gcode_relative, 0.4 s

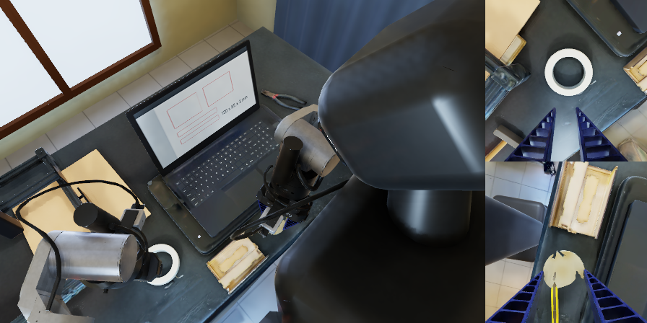R 191 -41 80, -6 31 -95, 98 19 0, 56. L 329 255 113, 11 -13 -99, -78 -63 0, 29. Camera 71 207 845, 34 -37 -87, -73 -68 0

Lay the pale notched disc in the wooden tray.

T1 G91 G1 X7.6 Y93.8 Z-7.9 A0.0 B-0.2 C6.9 S15.9
T2 G91 G1 X0.0 Y0.0 Z0.0 A0.0 B0.0 C0.0 S30.4
